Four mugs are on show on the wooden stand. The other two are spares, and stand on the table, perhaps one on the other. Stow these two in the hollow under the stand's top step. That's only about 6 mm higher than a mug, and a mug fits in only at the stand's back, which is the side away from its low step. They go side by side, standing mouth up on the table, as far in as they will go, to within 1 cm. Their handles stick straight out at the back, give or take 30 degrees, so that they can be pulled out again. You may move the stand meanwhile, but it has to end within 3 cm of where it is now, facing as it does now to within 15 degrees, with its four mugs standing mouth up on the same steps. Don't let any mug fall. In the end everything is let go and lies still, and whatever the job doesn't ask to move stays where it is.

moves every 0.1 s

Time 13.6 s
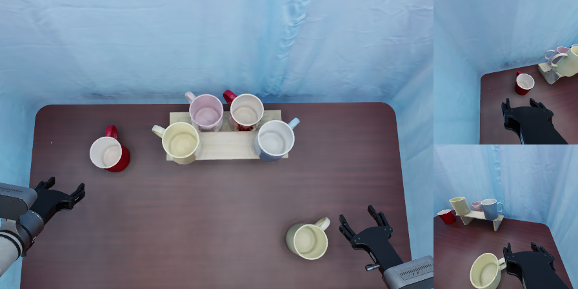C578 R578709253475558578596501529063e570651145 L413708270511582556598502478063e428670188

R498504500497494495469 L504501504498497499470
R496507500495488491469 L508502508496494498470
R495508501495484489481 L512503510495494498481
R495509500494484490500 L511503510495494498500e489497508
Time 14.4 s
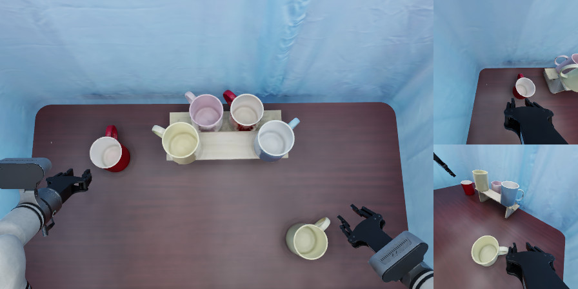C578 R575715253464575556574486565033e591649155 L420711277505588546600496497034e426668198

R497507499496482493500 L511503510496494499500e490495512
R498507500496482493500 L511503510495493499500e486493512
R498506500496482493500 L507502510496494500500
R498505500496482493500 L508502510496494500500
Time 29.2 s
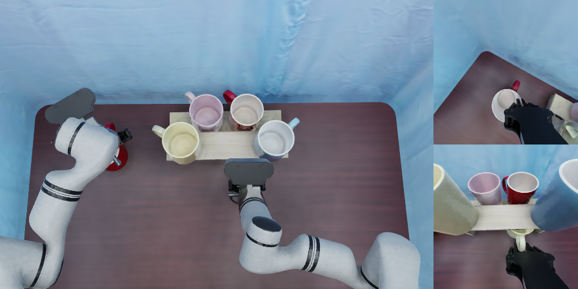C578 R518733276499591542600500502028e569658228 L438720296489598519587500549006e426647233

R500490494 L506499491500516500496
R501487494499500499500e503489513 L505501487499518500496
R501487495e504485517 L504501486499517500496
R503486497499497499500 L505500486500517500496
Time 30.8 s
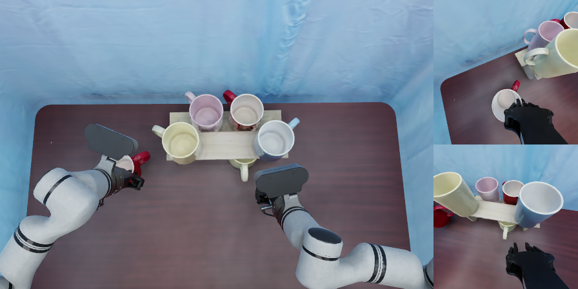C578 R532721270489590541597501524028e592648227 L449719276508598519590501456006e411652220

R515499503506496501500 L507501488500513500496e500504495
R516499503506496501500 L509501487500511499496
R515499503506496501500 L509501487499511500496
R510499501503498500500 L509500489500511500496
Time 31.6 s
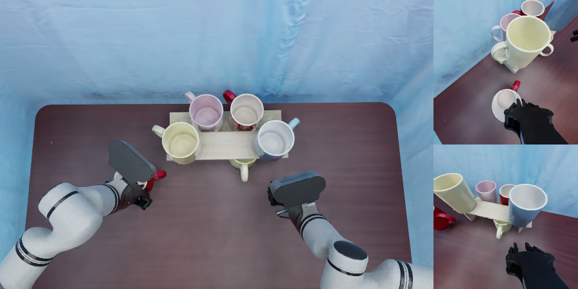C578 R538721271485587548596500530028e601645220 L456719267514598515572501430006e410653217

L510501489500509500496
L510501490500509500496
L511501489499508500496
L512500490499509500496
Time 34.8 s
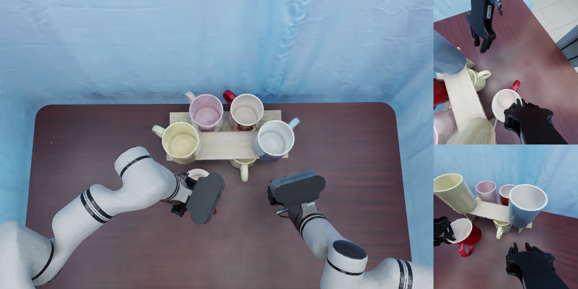C578 R537721271485587548596500530028e601644221 L484722261518598491456500410006e428643236

L503504500
L503504500500502500496
L503504499
L503503499
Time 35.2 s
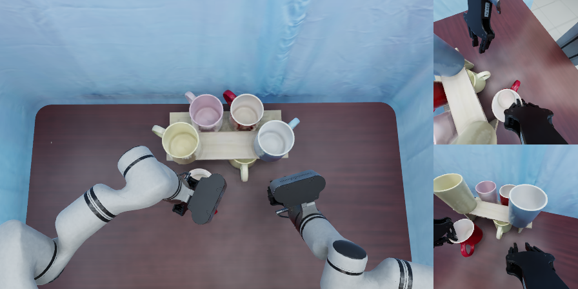C578 R537721271485587548596500530028e601644221 L485724261518598491455500411006e429644236

L502504499
L501504499
L501505499
L502505499
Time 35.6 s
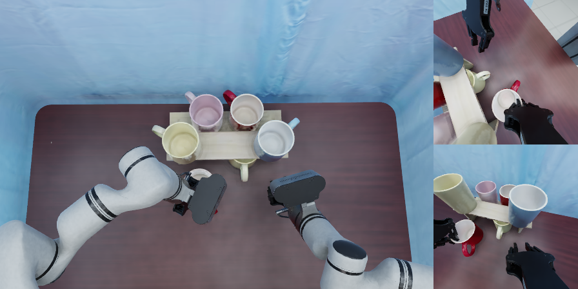C578 R537721271485587548596500530028e601644221 L485725261518598491455500411006e429644236

Re502495502 L502504498
Re502495502 L502502498
L501501499
hold
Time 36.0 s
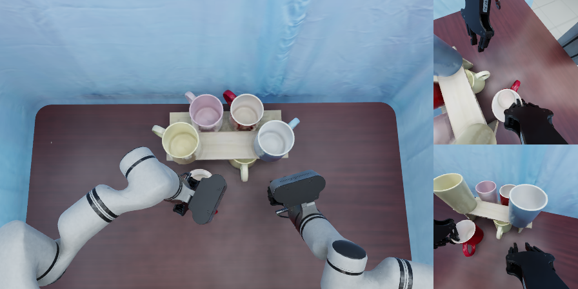C578 R537721271485587548595500530028e601644221 L485726261517598491455500411006e429644236

L501501499
L502501499
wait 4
L500500499500501500529
L500500499500501500529
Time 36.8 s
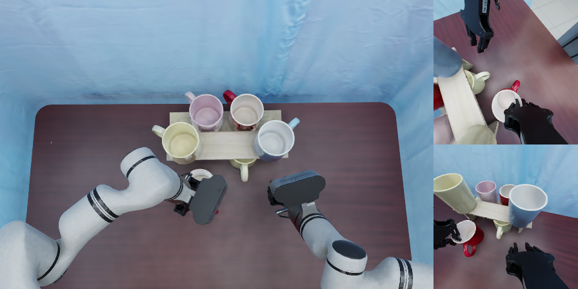C578 R537721271485587548596500530028e601643222 L486726261518598491454500411020e430644236

L500500500499500500521
L500500500499500500505
hold
hold
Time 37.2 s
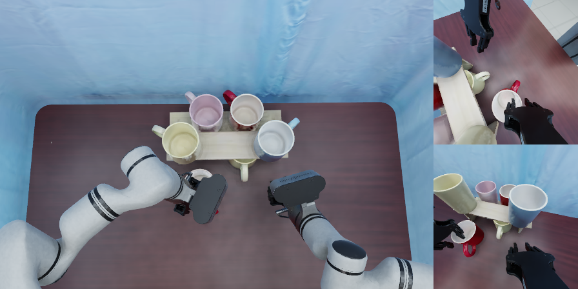C578 R537721271485587548596500530028e601643222 L486726261518598491454500411032e430644236

hold
L499487499
L499475499
L503481500503504502500
L506492498506509503500
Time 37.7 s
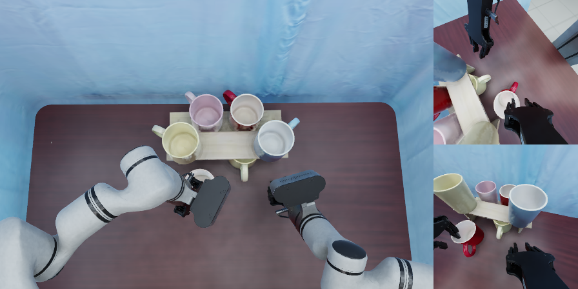C578 R537721271485587548596500530028e601643222 L487719260516598492450502413032e430642238

L509501496508511504500
L509506496508511504500
L510507496507511505500
L511507498508511506500
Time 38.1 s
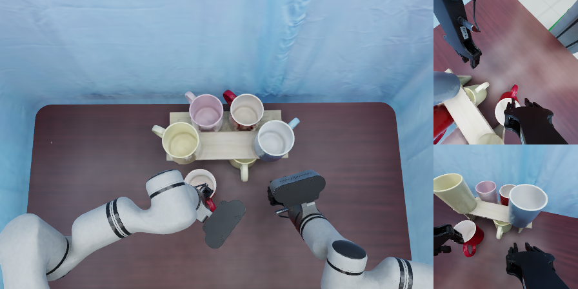C578 R537721271485587548596500530028e601643222 L491721258509600501437507423032e434642238

L512507497508512506500
L510509495507512508500
L500500500500500500500
L500500500500500500500
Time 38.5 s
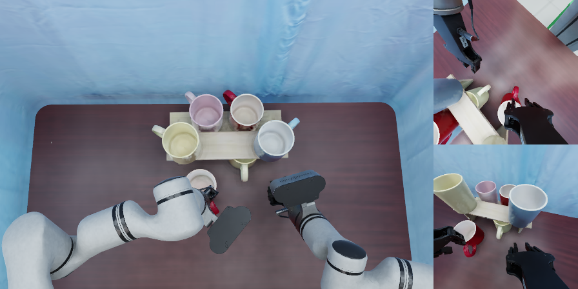C578 R537721271485587548596500530028e601643222 L492720258509600503435508425032e435642239

hold
hold
hold
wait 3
L504499497503504504500
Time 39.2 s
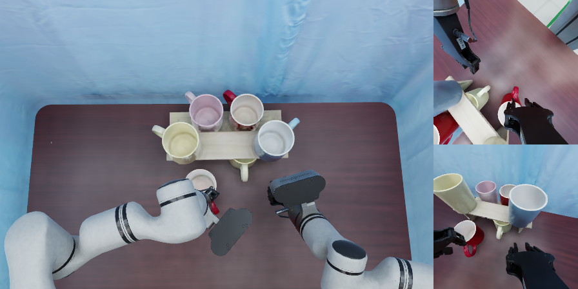C578 R537721271485587548596500530028e601643222 L493720258507600504433508426032e437642239

L508499494505508507500
L512498492505511508500
L511498493505510509500
L511498493505510509500
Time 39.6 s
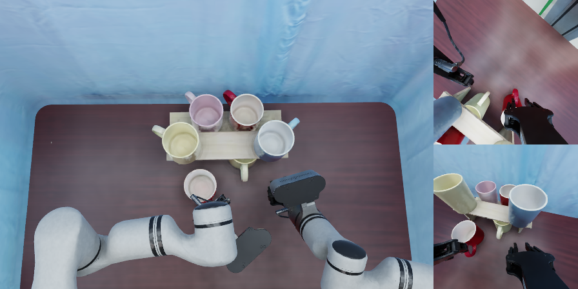C578 R537721271485587548596500530028e601643222 L497719255496599511423504437032e448639240

L511499493505511509500e530486504
L508504496504508507500e524486503
L507508497503507505500
L503511499502503503500
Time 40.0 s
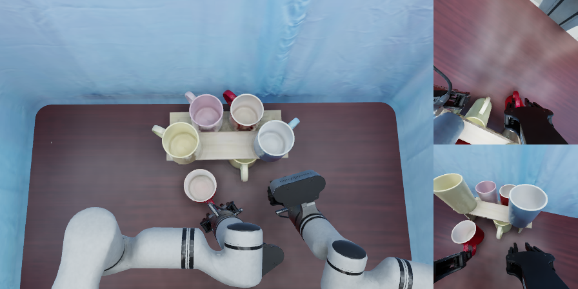C578 R537721271485587548596500530028e601643222 L499722253488598518416500445032e457636241

L502511501
L500507502e500493503
L500507501e500491504
L499507503
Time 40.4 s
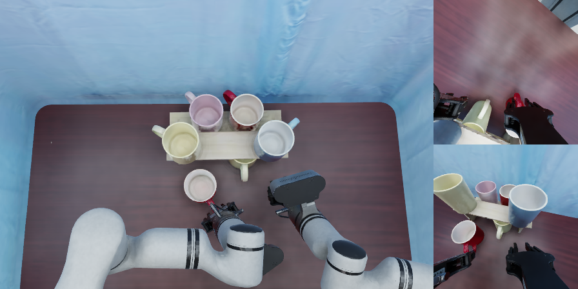C578 R537721271485587548596500530028e601643222 L499725254488598518416500446032e458635241

L499506502
L499506501
L500507501
L500507501e501494503
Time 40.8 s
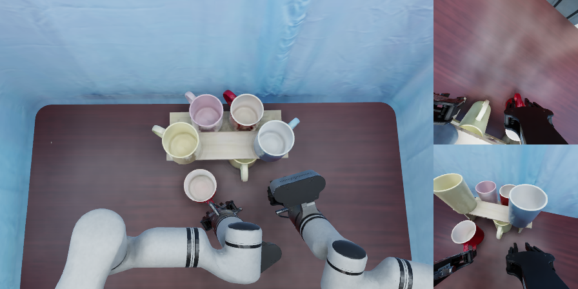C578 R537721271485587548596500530028e601643222 L499728254488598518416499445032e458635241

L500506501e501492504
L500504503
L500504502
L500504501
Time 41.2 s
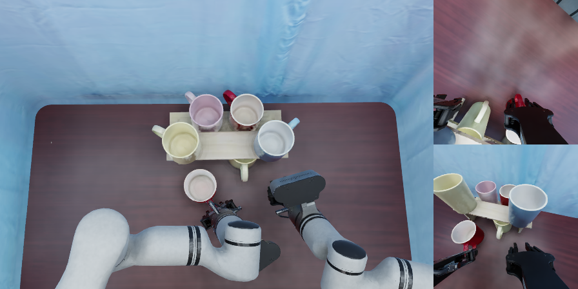C578 R537721271485587548596500530028e601643222 L498730255488598518416500445032e458634241

L500504500
L500504500e501494503
L500504500e502492503
L500503502
